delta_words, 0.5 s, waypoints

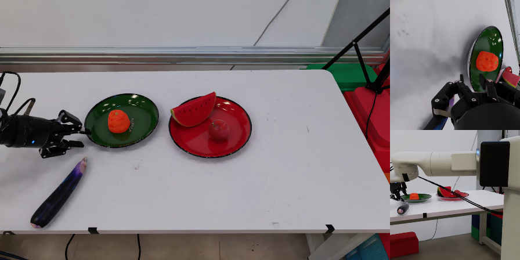R -320 578 467, 53 72 44, 58 -69 43, 43. Camera 627, -1 76 65, 100 2 0

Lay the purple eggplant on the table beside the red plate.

R right 11 up 48 near 34 tipnear 3 cw 25 tipleft 20 open 21
